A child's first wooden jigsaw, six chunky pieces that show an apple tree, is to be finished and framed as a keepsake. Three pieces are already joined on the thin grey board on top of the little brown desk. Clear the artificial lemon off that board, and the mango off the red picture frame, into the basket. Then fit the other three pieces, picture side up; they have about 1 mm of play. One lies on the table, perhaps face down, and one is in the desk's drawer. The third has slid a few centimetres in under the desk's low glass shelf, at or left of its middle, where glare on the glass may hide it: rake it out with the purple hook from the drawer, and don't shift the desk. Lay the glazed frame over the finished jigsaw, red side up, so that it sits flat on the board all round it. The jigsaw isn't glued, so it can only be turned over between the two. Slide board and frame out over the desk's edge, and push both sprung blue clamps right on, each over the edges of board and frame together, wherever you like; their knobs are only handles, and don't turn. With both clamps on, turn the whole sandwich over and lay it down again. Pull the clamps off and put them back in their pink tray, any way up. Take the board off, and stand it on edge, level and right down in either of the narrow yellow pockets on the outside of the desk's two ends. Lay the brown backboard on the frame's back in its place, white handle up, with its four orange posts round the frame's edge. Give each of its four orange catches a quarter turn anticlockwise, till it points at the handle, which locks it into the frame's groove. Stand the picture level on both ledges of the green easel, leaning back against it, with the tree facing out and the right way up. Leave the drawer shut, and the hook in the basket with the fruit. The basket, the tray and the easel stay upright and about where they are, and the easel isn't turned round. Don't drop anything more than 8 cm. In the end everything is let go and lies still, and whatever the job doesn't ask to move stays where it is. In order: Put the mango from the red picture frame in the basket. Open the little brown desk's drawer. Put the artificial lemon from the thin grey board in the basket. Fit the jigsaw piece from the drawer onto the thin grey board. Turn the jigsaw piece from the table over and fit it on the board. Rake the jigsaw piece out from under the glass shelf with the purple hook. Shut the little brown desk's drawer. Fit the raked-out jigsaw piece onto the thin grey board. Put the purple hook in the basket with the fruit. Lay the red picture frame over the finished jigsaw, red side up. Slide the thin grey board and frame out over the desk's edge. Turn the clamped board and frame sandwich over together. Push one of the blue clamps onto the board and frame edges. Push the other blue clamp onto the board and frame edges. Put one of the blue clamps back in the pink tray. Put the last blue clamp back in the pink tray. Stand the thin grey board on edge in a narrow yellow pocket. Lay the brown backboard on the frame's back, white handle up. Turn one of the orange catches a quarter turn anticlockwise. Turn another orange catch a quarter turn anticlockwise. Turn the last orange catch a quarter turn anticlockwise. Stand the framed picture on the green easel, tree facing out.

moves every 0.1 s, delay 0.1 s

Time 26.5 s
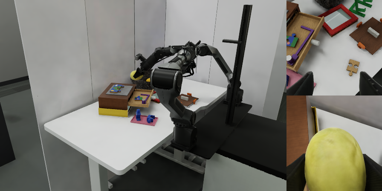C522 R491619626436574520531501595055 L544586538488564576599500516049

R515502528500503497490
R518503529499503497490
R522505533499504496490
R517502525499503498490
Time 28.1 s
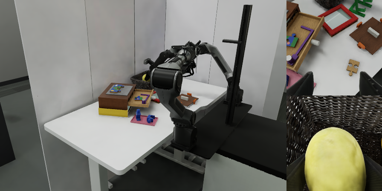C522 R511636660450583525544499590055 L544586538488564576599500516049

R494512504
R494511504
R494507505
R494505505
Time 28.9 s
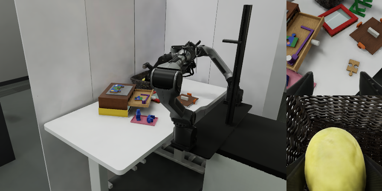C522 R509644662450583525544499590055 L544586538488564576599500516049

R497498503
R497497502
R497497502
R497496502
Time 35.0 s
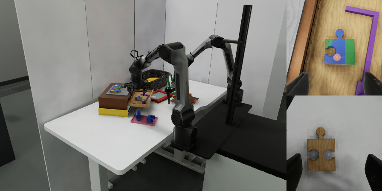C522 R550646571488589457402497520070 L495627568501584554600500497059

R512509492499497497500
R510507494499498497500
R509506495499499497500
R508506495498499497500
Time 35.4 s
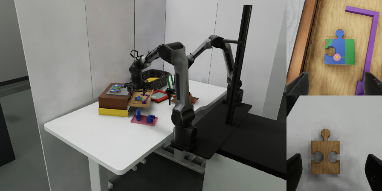C522 R552647571489590457402497518070 L495627568501584554600500497059

R508506495498499497500
R508505495498498497500
R507505496499499497500
R506503497
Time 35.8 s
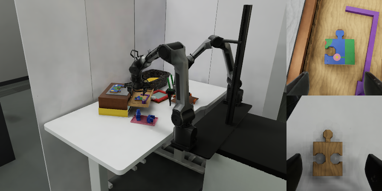C522 R552648570490589456402497518070 L495627568501584554600500497059

R504501498
R503500499
hold
hold
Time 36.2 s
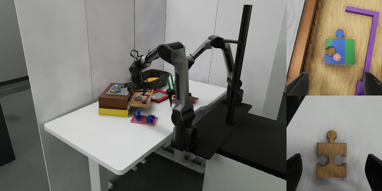C522 R553649569491589456401499517070 L495627568501584554600500497059

hold
hold
hold
hold
R500500500500500500483 L502510510
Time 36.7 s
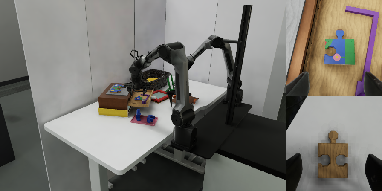C522 R554649569492589456401499517070 L495627568501584554600500497059

R500500500500500500483 L504518517
R499500500500500500490 L504522522500501501500
L503516520
R499505496 L501513514
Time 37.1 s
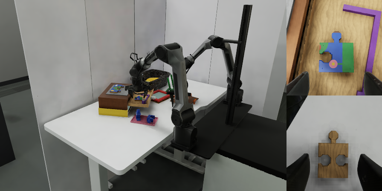C522 R554649569492589455401499517053 L496633571503585552600499496059

R499510493 L499511509
R498512492 L499511506
R497512494 L500511505
R496510496 L501510503
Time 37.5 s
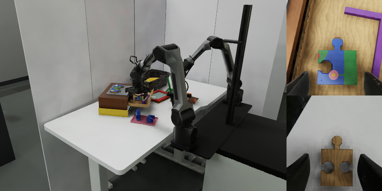C522 R554651567493589455401501517053 L496636574502585553600500496059

R497509498 L502507501
R497509500 L501505500
R497510501 L501504500
R496510501 L501503500
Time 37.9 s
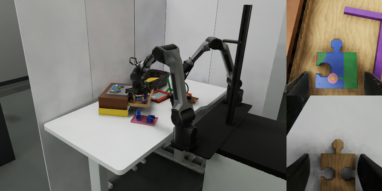C522 R554654566493589455401501517053 L496638575502585553600500496059

R497507501 L501503500
R497504501 L501503499
R497502502 L500503499
R497501502
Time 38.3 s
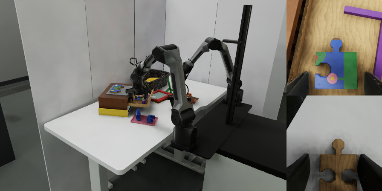C522 R554656566493589455401501517053 L497638575502585553600501496059

R497501502
R497501501
hold
hold
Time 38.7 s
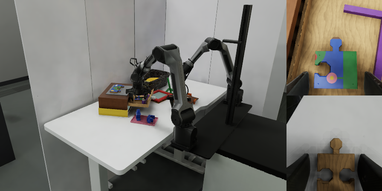C522 R554656566492589455401500517053 L497639574502585553600501496059

hold
hold
L500500500500500500478
L500500500500500500478
L500500500500500500488
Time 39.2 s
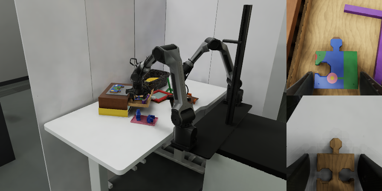C522 R554656566492589455401500517053 L496639575501585553600501496047

L501499500500500499493
L501499500500500499493
L501499500500500499493
L498478498
L496457495
L484442490502504501490
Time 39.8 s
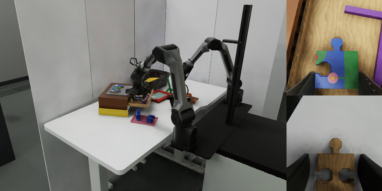C522 R554656566492589455401500517053 L496637575502585553600501496044

L472437484503506503490
L463456490502508502504
L462475498499508502500
L466490504498508501490
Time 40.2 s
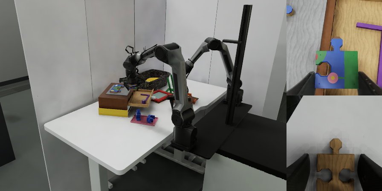C522 R554656566492589455401500517053 L487620572504583556600502491044

L471498505497506500490
L477502504497505500504
L482503503497504500500
L485504502498503500490
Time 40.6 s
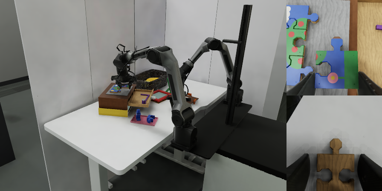C522 R554656566492589455401500517053 L477619575507583555599501486044

L488503501498503500490
L490502500498502500504
L491501500
L491501500498502501490
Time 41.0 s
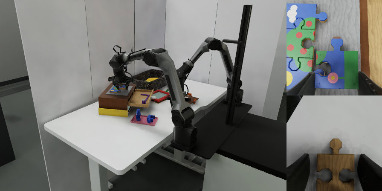C522 R554656566492589455401500517053 L474621576508584554599500484044

L490501500
L492501500
L494500498499501500504
L497499498
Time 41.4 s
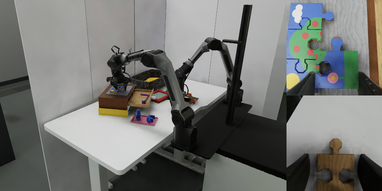C522 R554656566492589455401500517053 L472622577509584553599501483044

L498498497499501500490
L499497498
L499497498
L498497498
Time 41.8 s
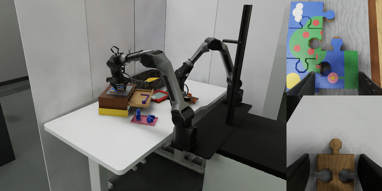C522 R554656566492589455401500517053 L471623577509584553599500483044

L498498498499501501504
L499499498
L500500499500500500490
hold
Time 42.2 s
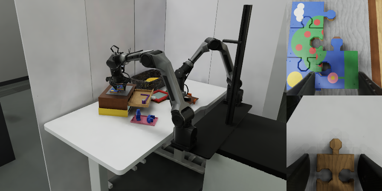C522 R554656566492589455401500517053 L471622577509585552598500482044

hold
L500500500500500500504
hold
L501501499500500500490
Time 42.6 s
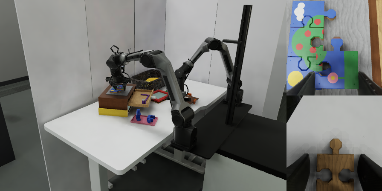C522 R554656566492589455401500517053 L471622577509585552598500482044

L502502498
L503504497
L504504496501500500504
L502501497
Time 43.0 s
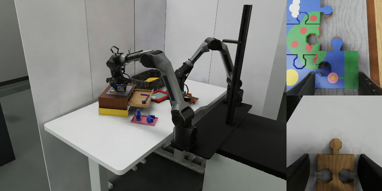C522 R554656566492589455401500517053 L472624576511586551598499481044

L499497500502499502490
L498496501
L498496502
L499496502502499501504
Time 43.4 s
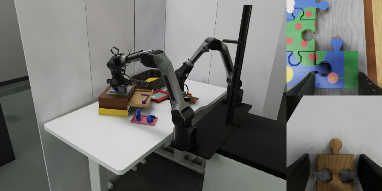C522 R554656566492589455401500517053 L472624575511585551598499481044

L499496502502499501490
L499497502501499501493
L499498501501499500493
L500499501500500500493
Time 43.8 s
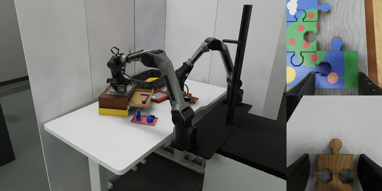C522 R554656566492589455401500517053 L472624575510585552598500481044

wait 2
L500501500
L499502500
L499503500
L500503500
L500504500
L500504500
L500506500
L500507500
L501507500
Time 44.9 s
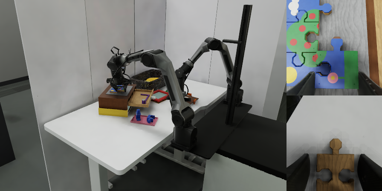C522 R554656566492589455401500517053 L472624575509585552598501482044

L501506500
L501506500
L501505500
L501505500
L501505500
L500504499
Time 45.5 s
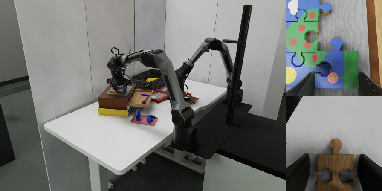C522 R554656566492589455401500517053 L472624575509585552598501482044

L500503499
hold
hold
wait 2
R500500500500500500478
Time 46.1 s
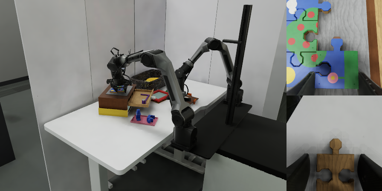C522 R554656566492589455401500517053 L472625575509585552598501481044

R500500501500500500478
R501500500500500500488
R501500500500500500493
R500500500500500500493
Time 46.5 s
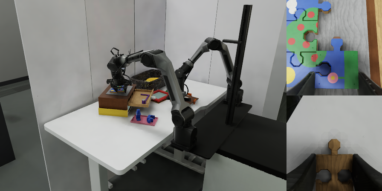C522 R554656566492589455401500517039 L472625575509585552598501481044

R501500500500500500493
R499480500499502499490
R498460499499504499490
R489455497495511497490
R482459496493516497490
R479470495491520495490
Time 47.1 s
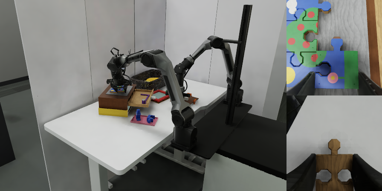C522 R552649566490589455402500522038 L472625575509585552598501481044

R478475494489522495490
R476475494488522495490
R475476495487522494490
R476476495487522494490
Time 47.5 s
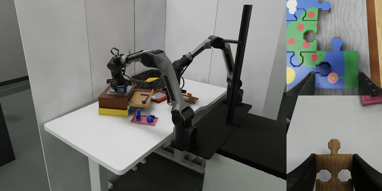C522 R544641564483585450410507543038 L472625575509585552598501481044

R477477495487522493490
R477477496486521493490
R477476497485521493490
R477475497484520493490
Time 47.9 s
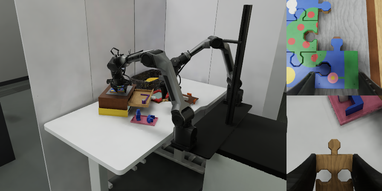C522 R534634563473579445425519564038 L472625575509585552598501481044

R477474497484520492490
R478473497484519492490
R478472498483519492490
R479472499483518492490
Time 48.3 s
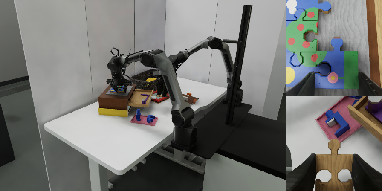C522 R526627562465572440443535575038 L472625575509585552598501481044

R479471499482518493490
R480470499482517492490
R480469499481516492490
R480468500481516492490
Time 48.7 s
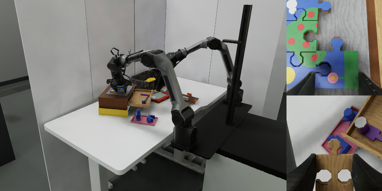C522 R519619562458564436462552577038 L472625575509585552598501481044

R481468501481515492490
R482467501480515492504
R482466502480514493500
R483466502479513493490
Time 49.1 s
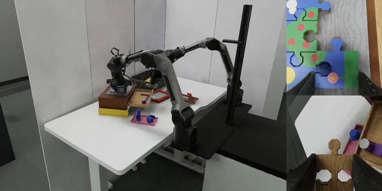C522 R513612562451557434479566572038 L472625575509585552598501481044

R484465502479512492490
R485464503478512492504
R486464503478511492500
R487463504478510492490
